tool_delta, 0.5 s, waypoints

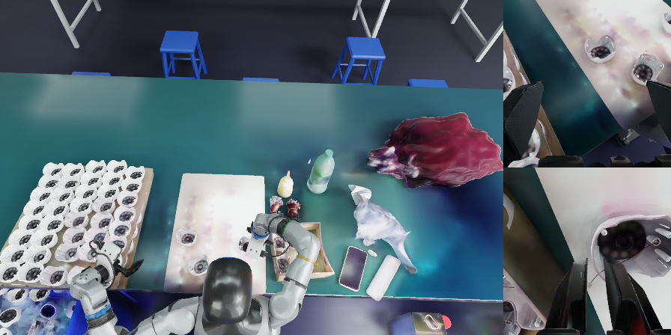R 51 1114 416, -4 99 -9, -94 -1 33, 13. L -360 948 321, 44 57 69, 85 -2 -52, 82. Camera 1180, 2 82 57, 100 -2 0

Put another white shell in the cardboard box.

R496498526501500501499 L500500500
